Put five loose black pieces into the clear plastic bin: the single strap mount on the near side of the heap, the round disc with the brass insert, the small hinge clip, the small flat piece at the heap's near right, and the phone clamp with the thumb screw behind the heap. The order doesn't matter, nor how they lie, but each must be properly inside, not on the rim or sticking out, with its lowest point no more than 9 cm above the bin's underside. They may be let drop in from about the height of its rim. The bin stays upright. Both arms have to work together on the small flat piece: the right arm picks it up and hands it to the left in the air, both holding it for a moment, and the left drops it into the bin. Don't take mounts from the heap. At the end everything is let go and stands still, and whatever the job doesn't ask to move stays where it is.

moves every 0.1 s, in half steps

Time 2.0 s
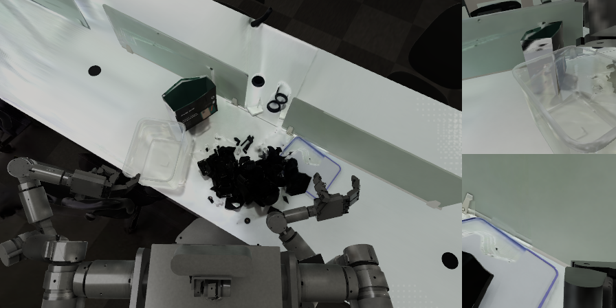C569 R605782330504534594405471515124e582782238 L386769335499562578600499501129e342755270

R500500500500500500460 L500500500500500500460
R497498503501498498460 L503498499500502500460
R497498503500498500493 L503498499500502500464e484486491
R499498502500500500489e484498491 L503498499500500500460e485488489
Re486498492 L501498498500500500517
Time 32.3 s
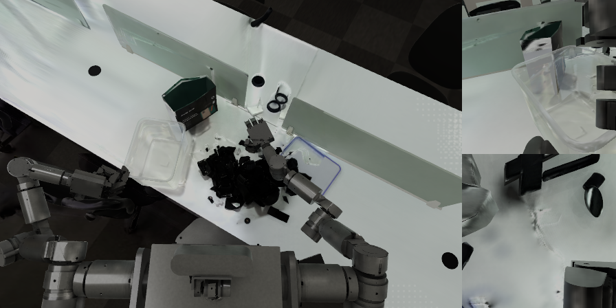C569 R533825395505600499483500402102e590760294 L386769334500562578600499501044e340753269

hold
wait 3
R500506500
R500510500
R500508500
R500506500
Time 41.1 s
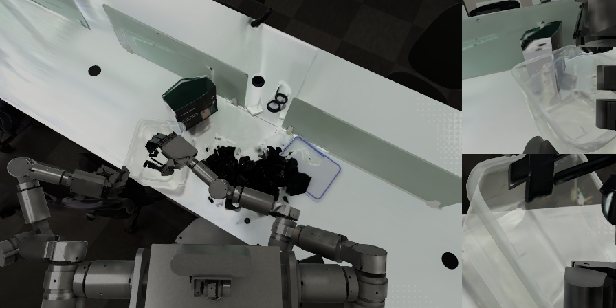C569 R433773348446582480533498405086e551749288 L386769334500562578600499501044e340753269

R502502505
R501502503
R501502503
R502502505
Re499494506 Le501500498
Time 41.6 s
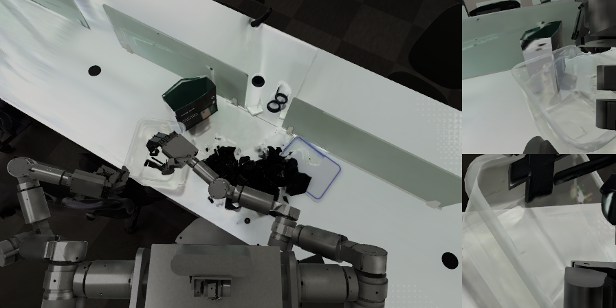C569 R433773349446582480533498406086e551748288 L386769334500562578600499501044e340753269

R501500503
R500502504
R500502504
hold
hold
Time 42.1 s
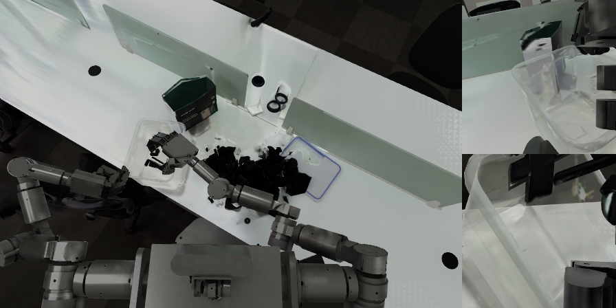C569 R433775350446582480533498406086e550748289 L386769334500562578600499501044e340753269

hold
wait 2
R500500500500500500538
R500498500500500500538
R500498500500500500518
hold
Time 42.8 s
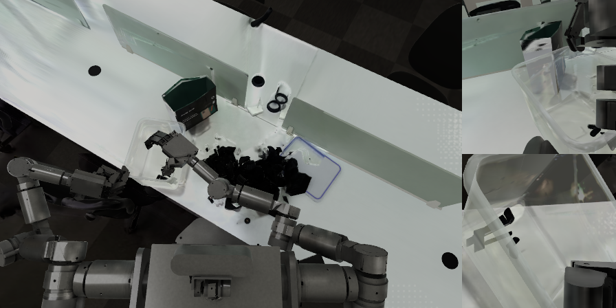C569 R433774350446582480533498406108e550747289 L386769334500562578600499501044e340753269

hold
hold
hold
hold
R503498503500502500500e503504499
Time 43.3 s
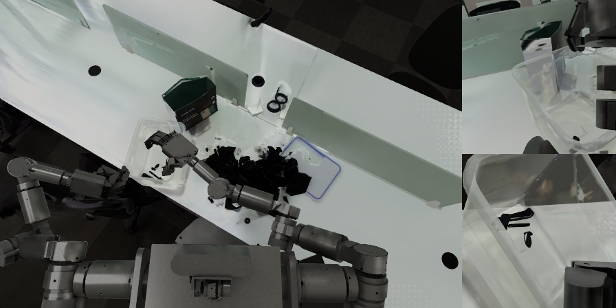C569 R433774350446582480532499405108e551748288 L386769334500562578600499501044e340753269

R513496510502508505500e506516492
R524490519506516511500e513534479
R542486529509524515500e516548468
R567484537510534517500e522560453
R597482543512544518500e526568439
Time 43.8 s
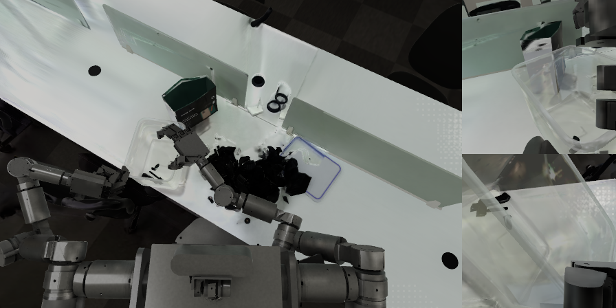C569 R445769357434575500510509401109e555759279 L386769334500562578600499501044e340753269

R631488545511552520500e529572426
R669490541512560518500e533570412
R709504530511568515500e537566398
R737510510510572513500e536556389
R759516484505576509500e537544383
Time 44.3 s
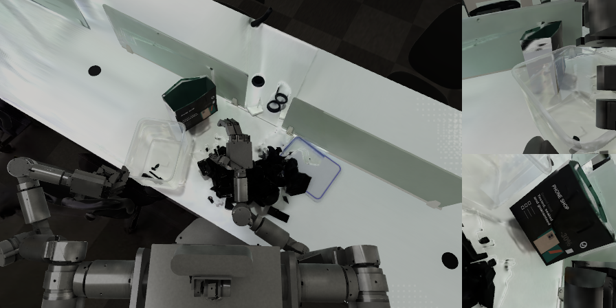C569 R499768365440563549449516416109e564775254 L386769334500562578600499501044e340753269

R771516456505578504500e537532383
R772514427504576502500e536520380
R760512404503572497500e535508387
R731504392502564494500e532498399
R695498389501556494500e527492411
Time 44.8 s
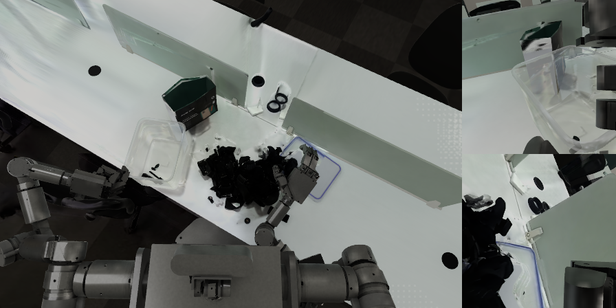C569 R567771343485561578408520467109e572779226 L386769334500562578600499501044e340753269

R656492399501546494500e522488429
R608494420500532496500e517490449
R562494452501518498500e510494472
R520498483501506498500e502498490
hold
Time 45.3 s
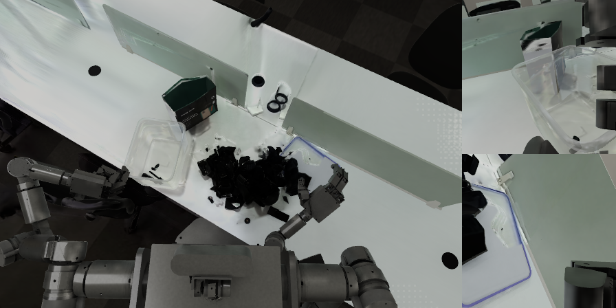C569 R588769328503561579404523487109e576777215 L386769334500562578600499501044e340753269

hold
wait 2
R461562490479488498500e507496483
R373696442434462492500e529484443
R318784362403442487500e544472417
R394670396442464493500e528480449
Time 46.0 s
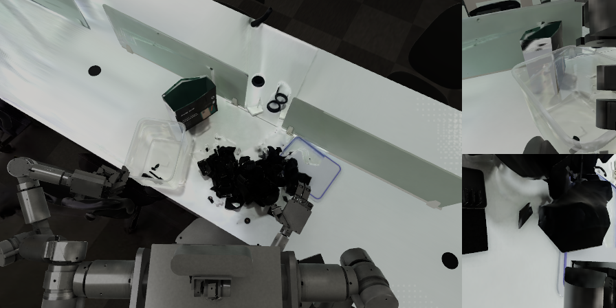C569 R563807312491590543413515452110e581774205 L386769334500562578600499501044e340753269

R442596417466478494500e520486467
R467554449480486496500e512492483
R489518485494496499500
hold
hold
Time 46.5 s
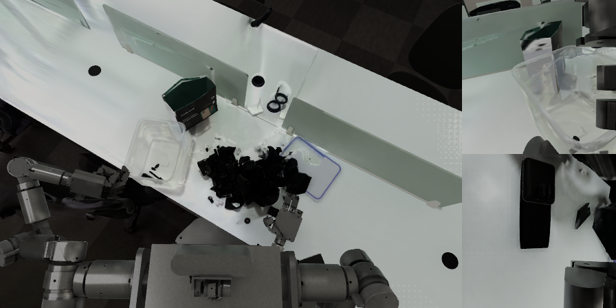C569 R557817303490595531418510444110e583772201 L386769334500562578600499501044e340753269

hold
hold
R502508501491500496460
R503516503484500491460
R502520505482500490500
R503518503482500490495e461486490
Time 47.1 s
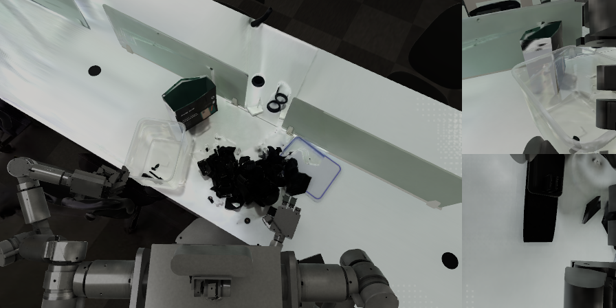C569 R558820304497598520419510443068e580772201 L386769334500562578600499501044e340753269

R501510503489500495494e467484486
R500510500494502499500
R500514500494502498500
R499516502494500498500
R501514503496500498500
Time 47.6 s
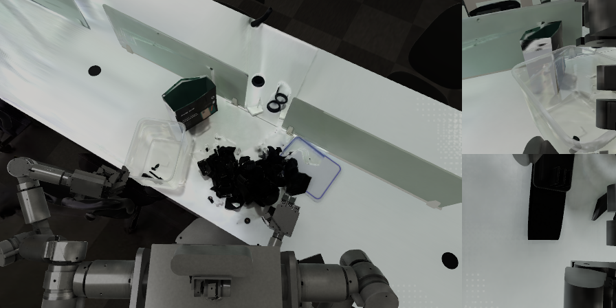C569 R559823305500599514418508443063e575770200 L386769334500562578600499501044e340753269

R502512501496500498500
R500510500496500498500e484494497
R499510502496500498500e482492497
R500508500
R500506500
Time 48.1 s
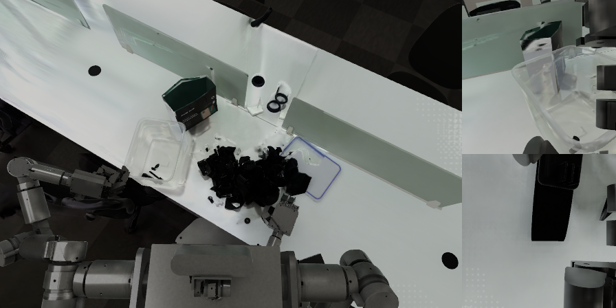C569 R559826305501599511418507443063e573770201 L386769334500562578600499501044e340753269

R500508500
R500508500
R500506500
R500504500
R500504500
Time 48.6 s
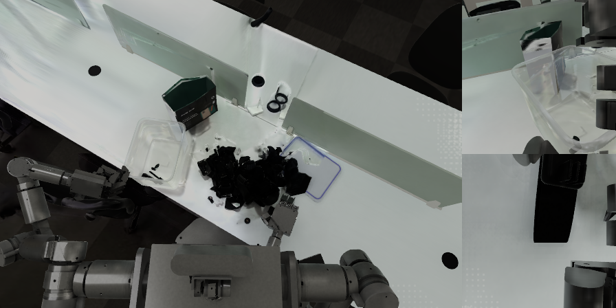C569 R559828305501599512418508443063e573770201 L386769334500562578600499501044e340753269

R500506500
R500506500
R500504500
R499504502
R500504500
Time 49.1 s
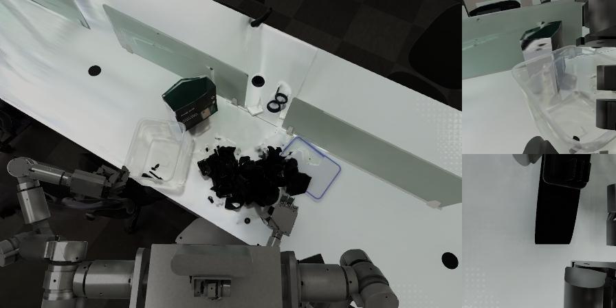C569 R559829305501599512418508443063e573770202 L386769334500562578600499501044e340753269

R500504500
R500504500
R500506500
R500506500
hold
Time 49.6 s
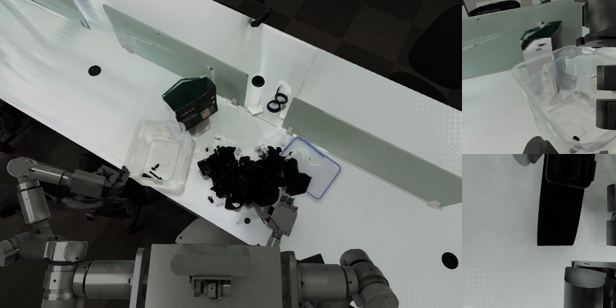C569 R559830305501599512418508443063e573771203 L386769334500562578600499501044e340753269

hold
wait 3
R498502499
R498504499
R498504499
hold
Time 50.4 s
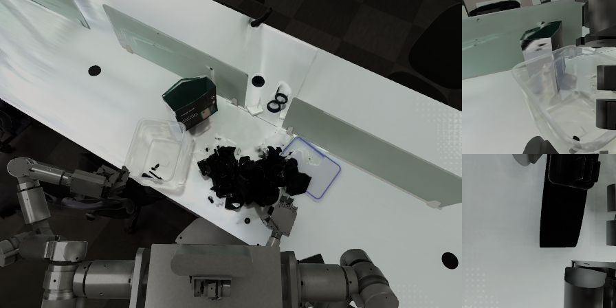C569 R558831305501599512418508443063e573771203 L386769334500562578600499501044e340753269

R500504500
R500504500
R500504500
R500506500
hold
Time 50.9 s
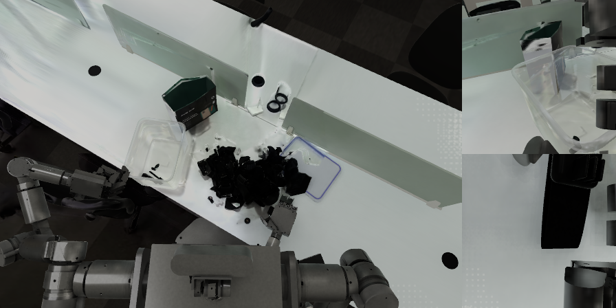C569 R558832305501599512418508443063e573771204 L386769334500562578600499501044e340753269

R498502499
R496502498
R496504498
R496504498
hold
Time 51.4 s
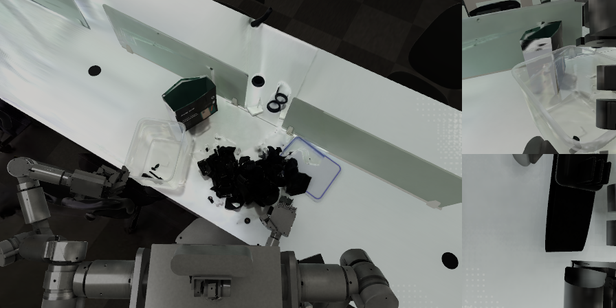C569 R558833304501599512418508443063e573771204 L386769334500562578600499501044e340753269

hold
hold
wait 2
R500502500498500499485
R500504500498500499485
R500504500
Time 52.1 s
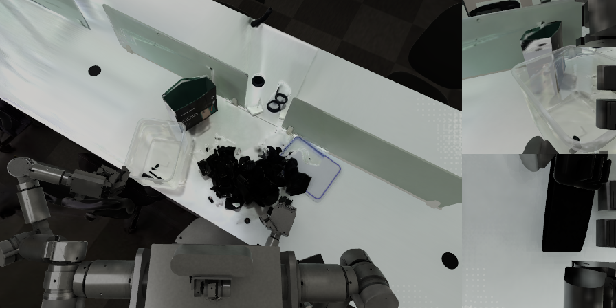C569 R558833304502599511418508443046e573771204 L386769334500562578600499501044e340753269

R500506500
R500504500
hold
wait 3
R500502500
R500504500
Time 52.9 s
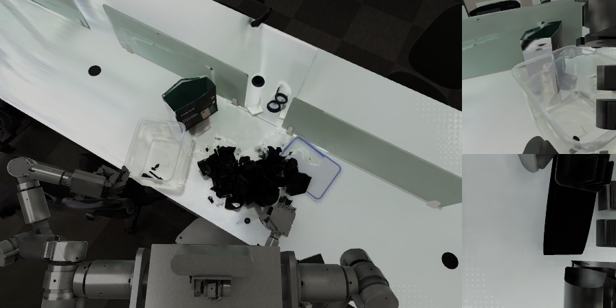C569 R557834304501599511418507443045e572772205 L386769334500562578600499501044e340753269

R500504500
hold
hold
hold
hold
R501502498501500498471
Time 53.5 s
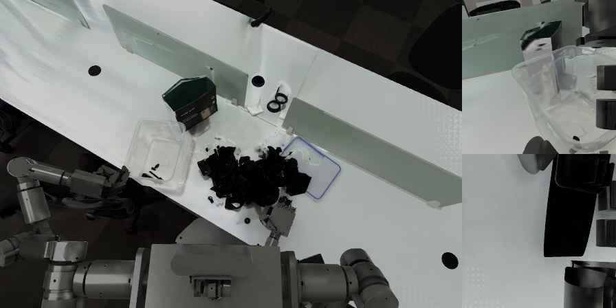C569 R557834304501599512418507443038e572772205 L386769334500562578600499501044e340753269

R501504498501500498471
R502502501500500500495
hold
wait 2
R500500500500500500507
R500486489
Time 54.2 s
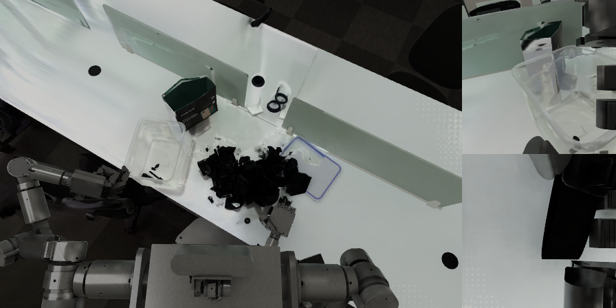C569 R558834304502599511418508443028e572771204 L386769334500562578600499501044e340753269

R500472478
R499448478
R500428480
R498414490
R494404499
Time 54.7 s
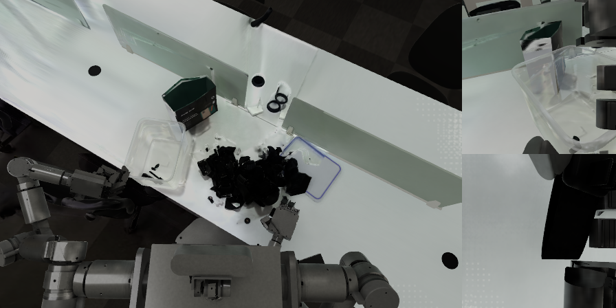C569 R557816300502599511418508443028e572766195 L386769334500562578600499501044e340753269

R496444500
R496490498
hold
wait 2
R499494513506500501500e503506508
R497474549522498500500e506524527
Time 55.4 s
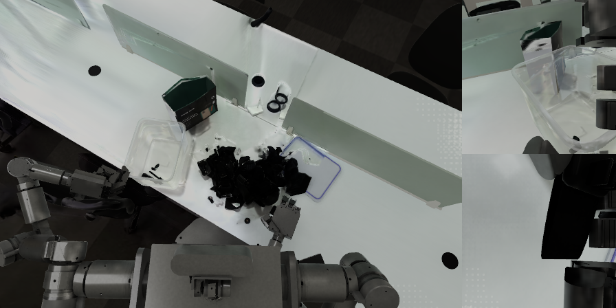C569 R556811303501599515418509443028e572765195 L386769334500562578600499501044e340753269

R490448589537494500500e509540551
R487422618549492501500e511552576
R483404627558490501500e513554592
R480394620558488501500e513546597
R480394604554488501500e512538594
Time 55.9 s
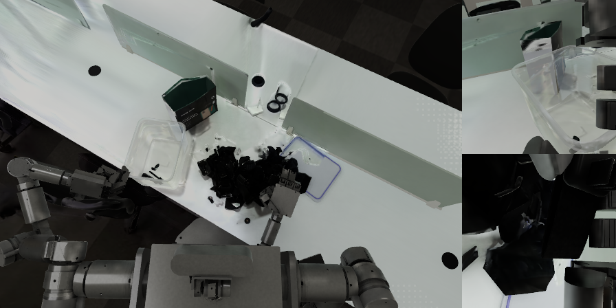C569 R552788333495580560423535447028e575777214 L386769334500562578600499501044e340753269

R484410578543490501500e511526576
R491444546527492498500e506514548
R496480516509498499500e502504516
R498496504
hold
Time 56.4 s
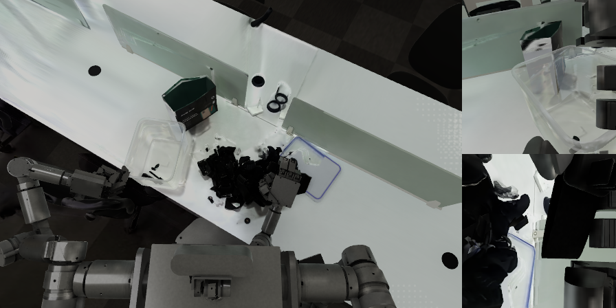C569 R550778341492569572425543450028e576780225 L386769334500562578600499501044e340753269

hold
hold
R486500507500494500500e500502504
R443500526500482504500e494502525
R389498546499468508500e482504553
R340492560498454510500e472502577
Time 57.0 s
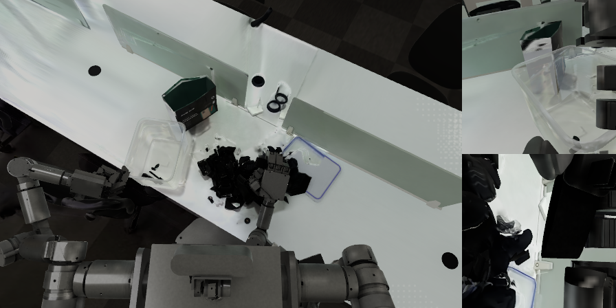C569 R533778348477569568434540437028e573780233 L386769334500562578600499501044e340753269

R298488562498442510500e465494598
R273480553498436510500e459484613
R259478535493430506500e455470620
R263472516490428502500e455456622
R282478492488430497500e455442616
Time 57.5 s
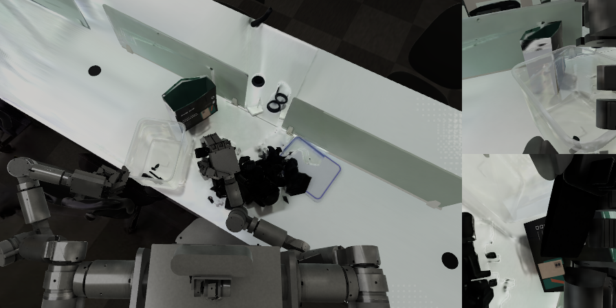C569 R471773357437570534483531406028e562773262 L386769334500562578600499501044e340753269

R311486479484434491500e458432610
R345492471482442486500e459424596
R381496469483452484500e462420579
R410500471484460482500e466422566
R441502479486470483500e473432549
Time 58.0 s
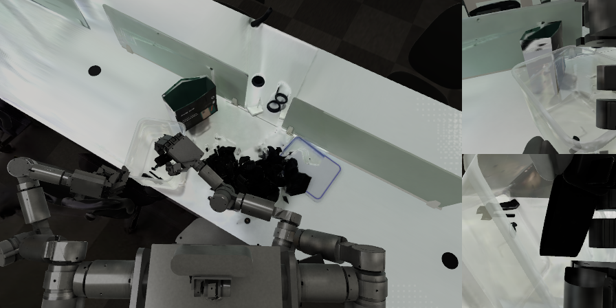C569 R436773350440580491532513406028e553754284 L386769334500562578600499501044e340753269

R467502486488482486500e480450531
R482502492494490493500e488470517
R493500497e493488506
hold
hold
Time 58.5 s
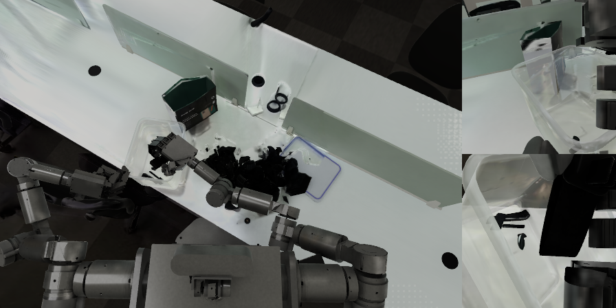C569 R432774348445582483539507408027e550748288 L386769334500562578600499501044e340753269

hold
hold
R500500500500500500540
R500500500500500500540
R500500500500500500540
R500498500500500500540
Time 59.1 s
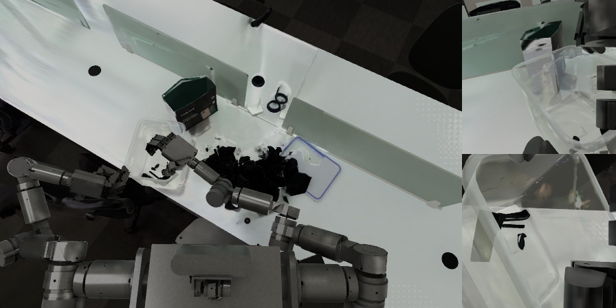C569 R432774348445582483539507408078e550748288 L386769334500562578600499501044e340753269

R500500500500500500540
R500500500500500500531
R500498500501500498515
R500500500498500499505
hold
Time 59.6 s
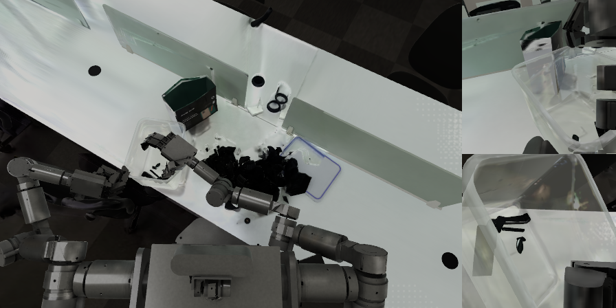C569 R432773348445582483539507408116e550748288 L386769334500562578600499501044e340753269

hold
hold
hold
R502502496e502506496
R502506486496500505500e506518492
R504510471490498509500e513530484
